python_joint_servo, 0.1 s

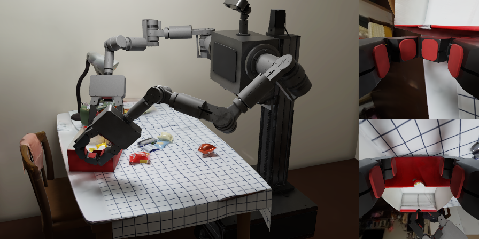R joints -3 66 14 -52 -81 -76 -41, 623 -221 77, 18 45 -87, -92 39 1, 106. L joints -138 -94 140 -65 -21 55 54, 778 69 80, 61 -40 -68, -71 11 -70, 1. Camera 943 1740 851, -32 -88 -34, -94 34 0
right.servo_j([-0.061, 1.158, 0.243, -0.910, -1.418, -1.319, -0.718])
right.gripper.move(0.106)
left.servo_j([-2.413, -1.643, 2.440, -1.127, -0.369, 0.959, 0.934])
left.gripper.move(0.001)

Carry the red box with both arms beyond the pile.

right.servo_j([-0.072, 1.158, 0.240, -0.917, -1.419, -1.303, -0.720])
left.servo_j([-2.413, -1.632, 2.432, -1.117, -0.389, 0.946, 0.941])
left.gripper.move(0.000)
